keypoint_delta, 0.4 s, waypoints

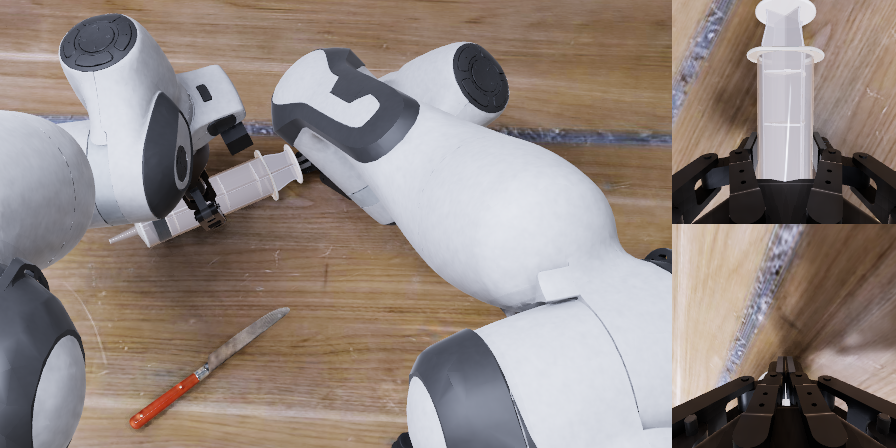R -32 1019 633, -50 83 25, 39 47 -79, 1. L -151 1016 579, 16 98 8, 45 0 -89, 44. Camera 1047, 0 88 47, 100 0 0

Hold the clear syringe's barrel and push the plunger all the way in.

R490499496500502496497498503 L500500500482500535518500464
